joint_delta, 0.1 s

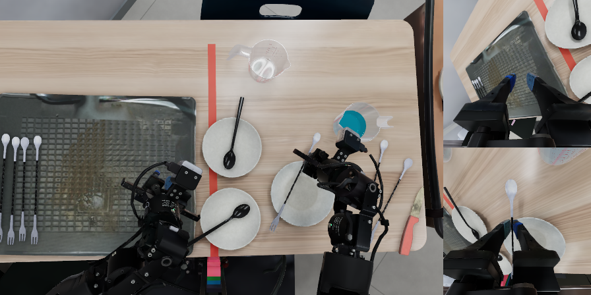R joints 18 16 6 62 34 -11 -65, 331 -227 57, 31 17 -94, -44 -85 -30, 3. L joints -17 -27 51 108 1 19 83, 285 104 144, 53 14 -84, -44 -80 -41, 21. Camera 295 11 857, 7 -4 -100, 1 -100 4

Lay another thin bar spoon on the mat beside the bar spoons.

R547409512468515425539497 L484600606432598497459501
